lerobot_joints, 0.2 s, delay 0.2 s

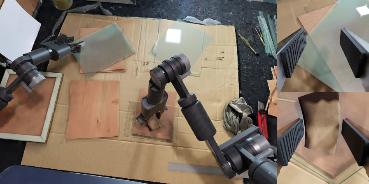R joints -56 100 53 -86 14 118 3, 397 -49 25, 0 1 -100, 65 -76 -1, 51. L joints -104 -71 126 -104 -3 54 -27, 686 307 72, 76 -24 -60, -30 -95 0, 45. Camera 49 -49 975, 43 6 -90, 14 -99 0
{"right_j1.pos": -56.2, "right_j2.pos": 100.1, "right_j3.pos": 53.3, "right_j4.pos": -85.7, "right_j5.pos": 14.5, "right_j6.pos": 117.8, "right_j7.pos": 2.6, "right_grip.pos": 68, "left_j1.pos": -103.6, "left_j2.pos": -70.9, "left_j3.pos": 126.2, "left_j4.pos": -104.0, "left_j5.pos": -2.6, "left_j6.pos": 53.8, "left_j7.pos": -26.6, "left_grip.pos": 60}

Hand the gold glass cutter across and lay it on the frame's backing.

{"right_j1.pos": -56.0, "right_j2.pos": 100.3, "right_j3.pos": 53.5, "right_j4.pos": -86.0, "right_j5.pos": 14.6, "right_j6.pos": 118.4, "right_j7.pos": 2.5, "right_grip.pos": 73, "left_j1.pos": -103.6, "left_j2.pos": -70.9, "left_j3.pos": 126.2, "left_j4.pos": -104.0, "left_j5.pos": -2.6, "left_j6.pos": 53.8, "left_j7.pos": -26.6, "left_grip.pos": 62}
